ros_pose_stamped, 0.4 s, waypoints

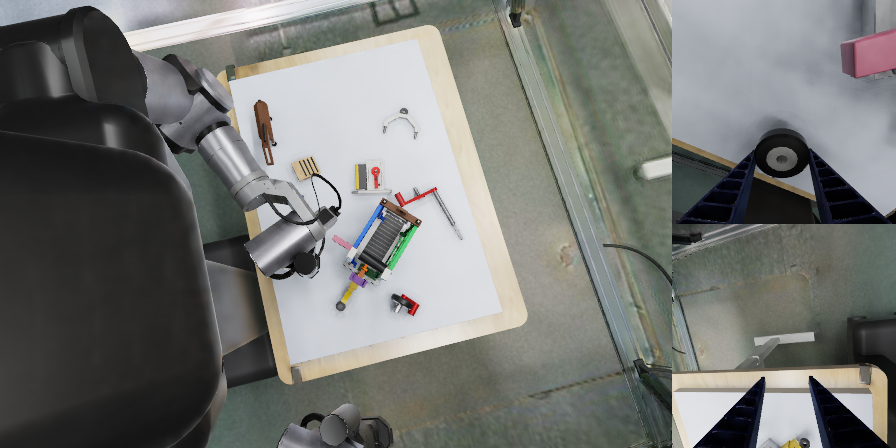R 201 -291 154, 18 -21 -96, -97 12 -21, 45. L 147 53 42, 1 1 -100, 52 -85 0, 52. Camera 211 -50 995, 4 16 -99, 97 -24 0
right_pose: {position: {x: 0.2009, y: -0.2912, z: 0.1535}, orientation: {x: -0.650, y: 0.747, z: -0.139, w: 0.000}}
right_gripper: {position: 0.0451}
left_pose: {position: {x: 0.1475, y: 0.0527, z: 0.0422}, orientation: {x: -0.963, y: -0.271, z: -0.005, w: 0.003}}
left_gripper: {position: 0.0517}

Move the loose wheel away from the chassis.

right_pose: {position: {x: 0.2009, y: -0.2912, z: 0.1536}, orientation: {x: -0.650, y: 0.747, z: -0.139, w: 0.000}}
right_gripper: {position: 0.0442}
left_pose: {position: {x: 0.1971, y: 0.2028, z: 0.0744}, orientation: {x: -0.875, y: -0.485, z: -0.002, w: 0.004}}
left_gripper: {position: 0.0114}
